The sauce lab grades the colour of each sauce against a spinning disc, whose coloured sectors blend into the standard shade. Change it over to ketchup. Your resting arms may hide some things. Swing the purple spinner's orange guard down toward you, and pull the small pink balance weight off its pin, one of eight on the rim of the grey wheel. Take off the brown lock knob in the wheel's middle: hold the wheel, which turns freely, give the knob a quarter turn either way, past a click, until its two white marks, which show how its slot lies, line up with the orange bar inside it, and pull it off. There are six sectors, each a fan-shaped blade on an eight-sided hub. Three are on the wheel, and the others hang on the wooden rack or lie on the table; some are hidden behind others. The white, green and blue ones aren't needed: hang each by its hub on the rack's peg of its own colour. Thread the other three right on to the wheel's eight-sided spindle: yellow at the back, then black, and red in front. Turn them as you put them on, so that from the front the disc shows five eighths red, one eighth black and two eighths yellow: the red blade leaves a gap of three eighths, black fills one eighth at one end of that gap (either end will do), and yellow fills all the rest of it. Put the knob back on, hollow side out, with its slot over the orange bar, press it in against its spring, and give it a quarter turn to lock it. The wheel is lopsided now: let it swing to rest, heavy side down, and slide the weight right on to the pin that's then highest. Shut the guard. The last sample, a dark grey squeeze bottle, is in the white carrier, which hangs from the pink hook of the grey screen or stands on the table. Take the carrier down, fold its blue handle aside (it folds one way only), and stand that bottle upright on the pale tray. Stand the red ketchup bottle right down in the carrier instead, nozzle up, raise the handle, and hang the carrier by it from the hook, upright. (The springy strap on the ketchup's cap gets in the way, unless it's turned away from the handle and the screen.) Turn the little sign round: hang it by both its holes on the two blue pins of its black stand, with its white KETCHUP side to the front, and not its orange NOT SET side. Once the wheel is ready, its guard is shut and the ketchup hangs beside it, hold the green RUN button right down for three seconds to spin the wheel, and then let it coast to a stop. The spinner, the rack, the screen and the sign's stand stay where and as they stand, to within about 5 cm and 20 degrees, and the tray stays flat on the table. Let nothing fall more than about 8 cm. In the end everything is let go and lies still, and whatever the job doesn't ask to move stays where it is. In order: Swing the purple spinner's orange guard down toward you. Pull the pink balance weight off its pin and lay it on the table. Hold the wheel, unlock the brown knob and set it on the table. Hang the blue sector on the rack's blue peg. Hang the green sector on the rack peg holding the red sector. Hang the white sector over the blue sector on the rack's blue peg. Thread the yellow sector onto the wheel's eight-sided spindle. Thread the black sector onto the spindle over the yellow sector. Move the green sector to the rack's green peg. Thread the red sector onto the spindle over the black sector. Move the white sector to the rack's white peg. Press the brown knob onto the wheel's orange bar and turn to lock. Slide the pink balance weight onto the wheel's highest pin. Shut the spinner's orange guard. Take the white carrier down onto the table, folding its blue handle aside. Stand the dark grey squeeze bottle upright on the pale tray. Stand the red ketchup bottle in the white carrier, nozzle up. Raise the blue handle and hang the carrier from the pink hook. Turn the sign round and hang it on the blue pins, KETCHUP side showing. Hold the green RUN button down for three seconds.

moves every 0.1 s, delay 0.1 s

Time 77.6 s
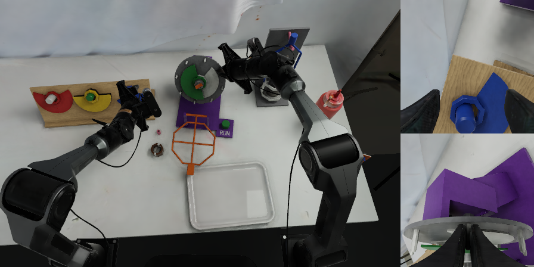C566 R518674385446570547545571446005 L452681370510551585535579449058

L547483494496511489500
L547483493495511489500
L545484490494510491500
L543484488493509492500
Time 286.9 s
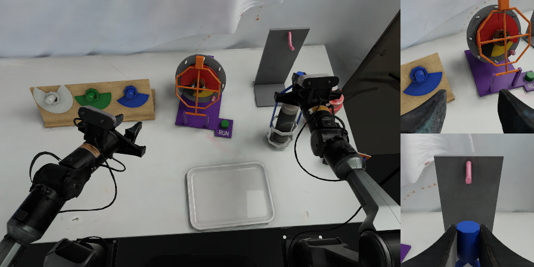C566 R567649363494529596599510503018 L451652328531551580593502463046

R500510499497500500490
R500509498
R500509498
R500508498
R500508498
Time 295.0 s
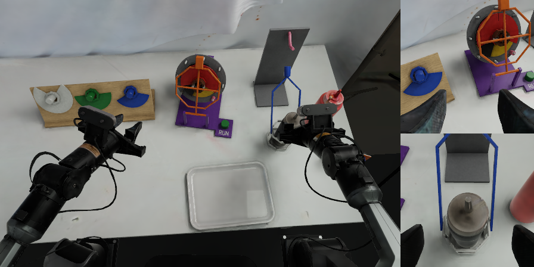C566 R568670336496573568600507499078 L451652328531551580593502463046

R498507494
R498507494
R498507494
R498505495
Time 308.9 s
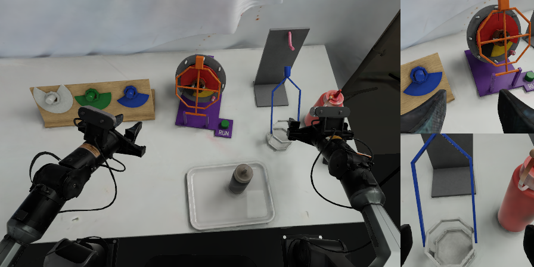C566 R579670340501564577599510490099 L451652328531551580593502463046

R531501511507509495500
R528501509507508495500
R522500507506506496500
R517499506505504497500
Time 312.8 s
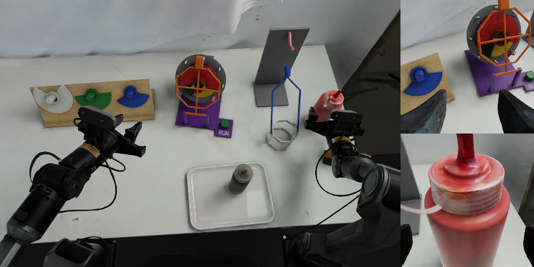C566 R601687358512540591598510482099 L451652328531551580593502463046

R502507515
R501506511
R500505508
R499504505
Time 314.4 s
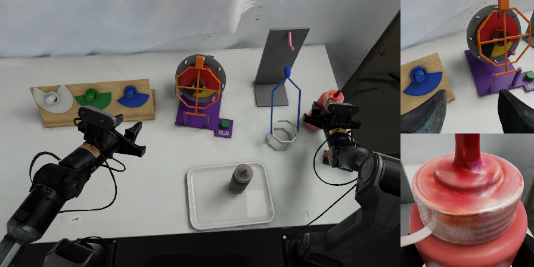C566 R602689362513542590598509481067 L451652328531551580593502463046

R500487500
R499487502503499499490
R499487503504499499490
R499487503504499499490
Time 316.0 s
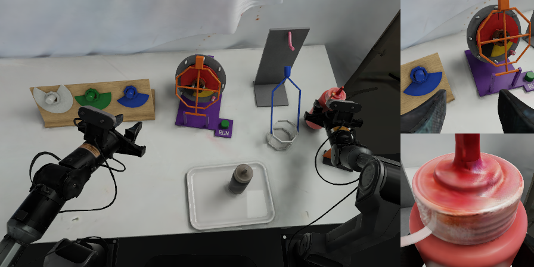C566 R602686362513542590598510481067 L451652328531551580593502463046

R497484491499501498490
R494467483499503496490
R488457475499503496490
R483460470497503497490
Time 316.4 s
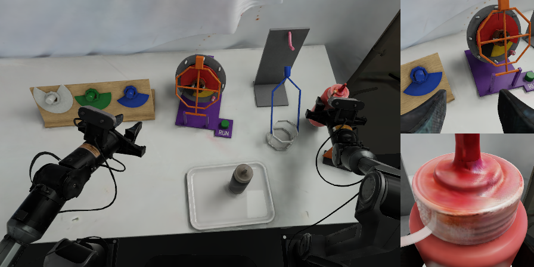C566 R600674360516538591598506480067 L451652328531551580593502463046

R476466470496500499490
R470470471495498500490
R466477475496495502490
R464484478496494503490
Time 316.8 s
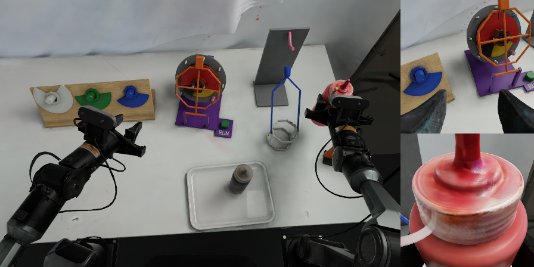C566 R591660351516537592598504482067 L451652328531551580593502463046

R469491483496494503490
R466498489496492502490
R463502494496491502490
R463503497496490502490
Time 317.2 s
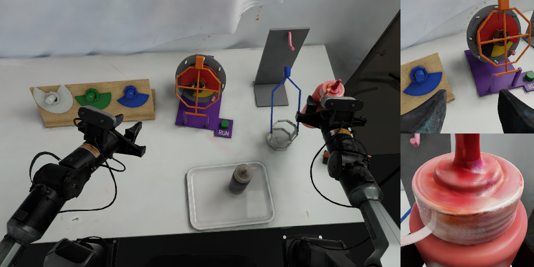C566 R580655348506538592599506490067 L451652328531551580593502463046

R470510498496492502490
R478515499497494502490
R484516499498495501490
R487518499498496501490
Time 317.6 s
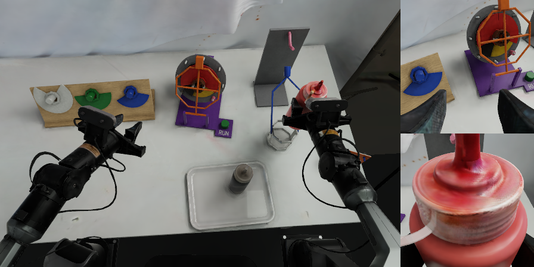C566 R571656347498539592600509498067 L451652328531551580593502463046

R490518500497497500490
R491517501497498500490
R494515501497498500490
R497516500
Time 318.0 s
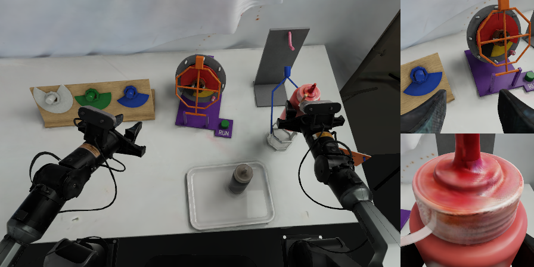C566 R568659347495539592600509501067 L451652328531551580593502463046

R498517500
R499518499
R500516499
R500513500
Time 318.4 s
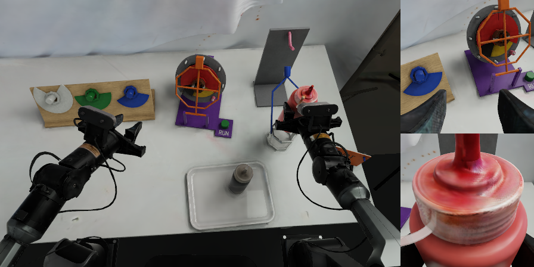C566 R568661347495539592600509501067 L451652328531551580593502463046

R500511500
R500510500
R499509499
R499510499
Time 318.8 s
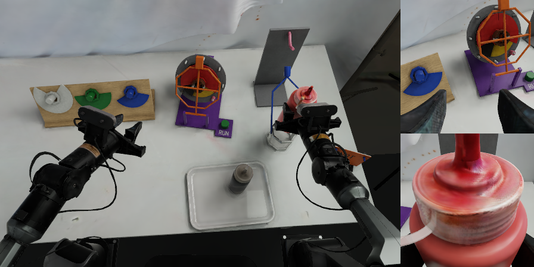C566 R567662347495539592600509502067 L451652328531551580593502463046

R500508499
R500506500
R500502500
hold
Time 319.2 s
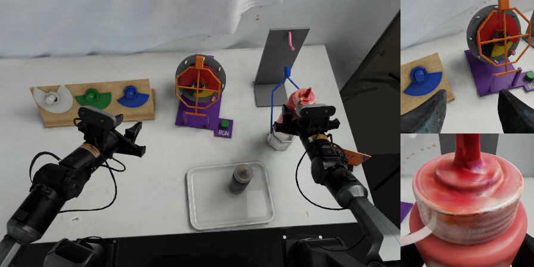C566 R567664347495541591600509502067 L451652328531551580593502463046

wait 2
R500501498
R499502496
R499510496
R500514497
R500512499
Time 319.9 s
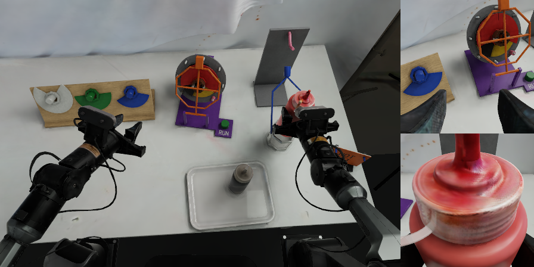C566 R567667346495542591600509501067 L451652328531551580593502463046

R500510500
R500507501
R500506501
R500507501
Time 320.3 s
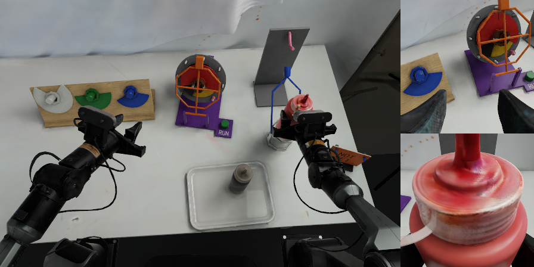C566 R567670346495541591600509501067 L451652328531551580593502463046

R500508500
R500508500
R500509500
R500509500
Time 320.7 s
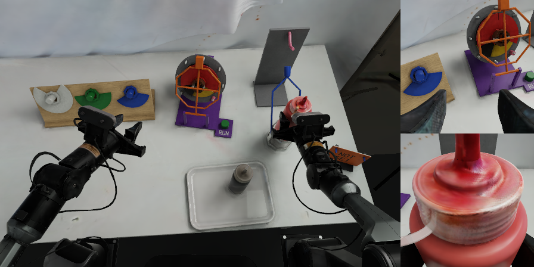C566 R567672346495541591600509501067 L451652328531551580593502463046

R500508500
R500505500
R500502500
hold
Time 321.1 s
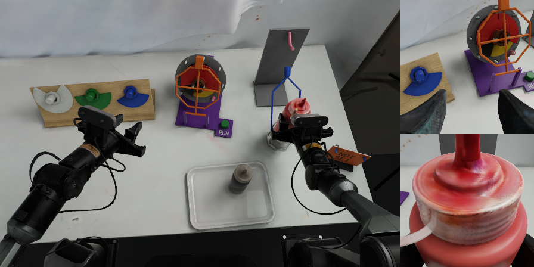C566 R568674346495541591600509501067 L451652328531551580593502463046

hold
R500512500
R500522500
R500522499
R500519499
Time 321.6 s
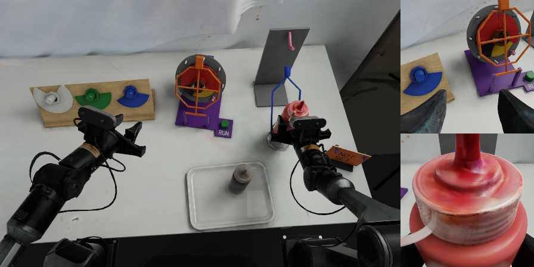C566 R567680346495542591600509501067 L451652328531551580593502463046

R500516500
R500515500
R500513500
R500510500
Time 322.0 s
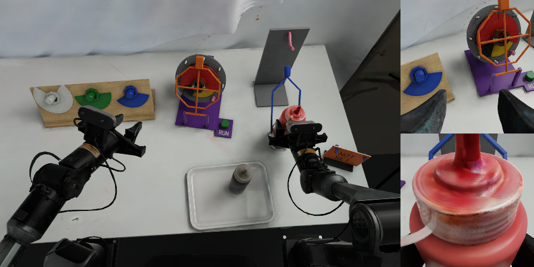C566 R568685346495542591600509501067 L451652328531551580593502463046

R500508500
R500508500
R500508499
R500506499
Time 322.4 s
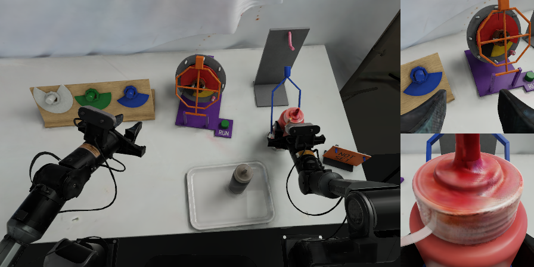C566 R567687346495541591600509501067 L451652328531551580593502463046

R500504499
R500503499
R500504499500500500520
R500503499499500500520
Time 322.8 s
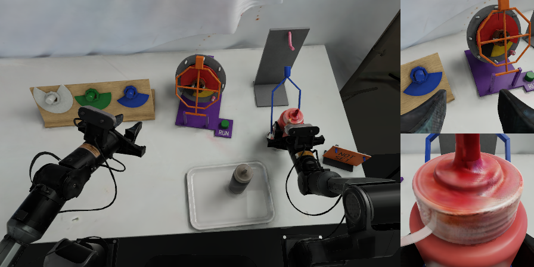C566 R568688346495540592600509501071 L451652328531551580593502463046

R500503498499500500515
R500505497
R500505497
R500505497
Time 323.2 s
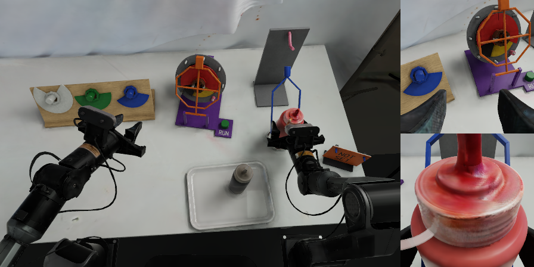C566 R568687346495539592600509502086 L451652328531551580593502463046

R500505498
R500504498
R500503499
R500503499
R500502499
hold
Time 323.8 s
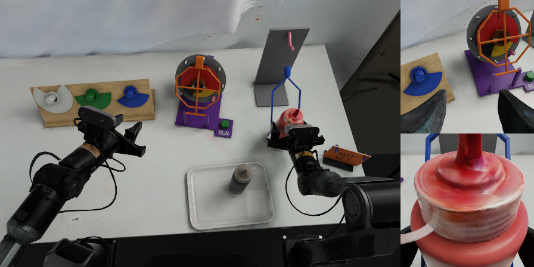C566 R568688346495540591600509501086 L451652328531551580593502463046

hold
hold
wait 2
R500496490
R501492480
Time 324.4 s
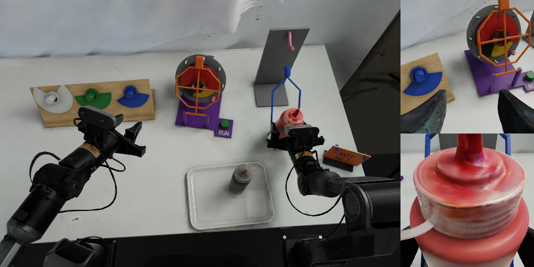C566 R568689345495541591600509501086 L451652328531551580593502463046

R501487472
R501484471
R496478472500499501460
R492473473498497503460
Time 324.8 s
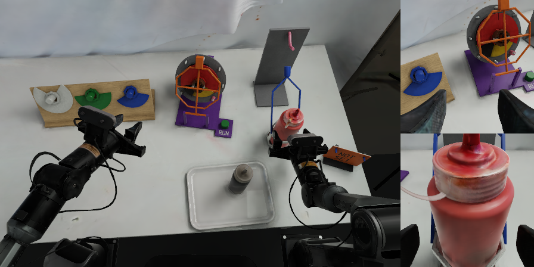C566 R567685336494542591600509503073 L451652328531551580593502463046

R491470477495496503466
R492470479493496503486
R497469484493498501495
R504467488494501499500
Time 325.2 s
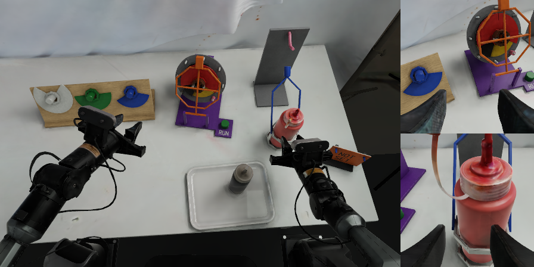C566 R564676328488548587599513507039 L451652328531551580593502463046

R508470492495503498500
R508474495496503499500
R512467500494504498500
R515457503492505497500
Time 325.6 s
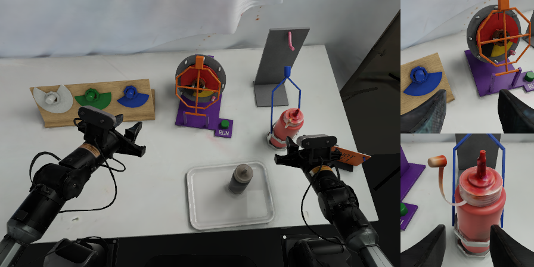C566 R566669326492555583599510503039 L451652328531551580593502463046

R514451510489505497500
R511451514486504498500
R507458524485502499500
R504468532483500499500
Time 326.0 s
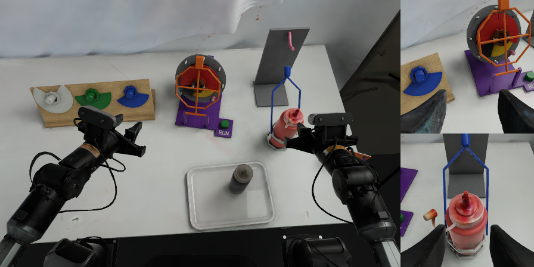C566 R570653332498565576600507497039 L451652328531551580593502463046

R500479538485499500500
R498486541487499500500
R498491537490499501500
R497495538492498501500
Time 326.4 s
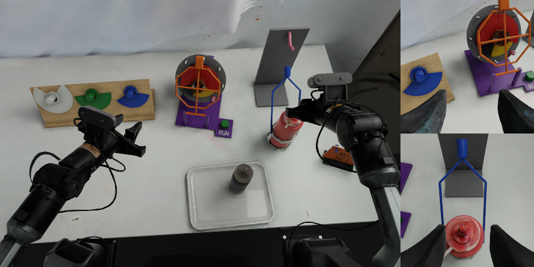C566 R569650345498578563600506496039 L451652328531551580593502463046

R496499540493498501500
R496501543494498500500
R496506543494499500500
R496510542495499500500
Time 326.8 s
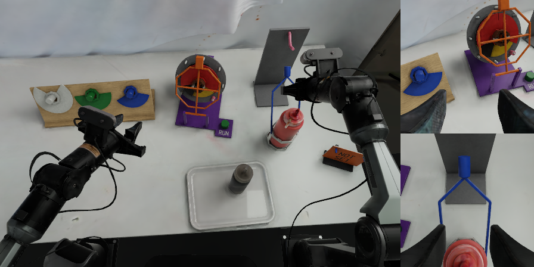C566 R568653359497583555600506497039 L451652328531551580593502463046

R496511539496499500500
R497507528
R498506522499500500500
R498506519
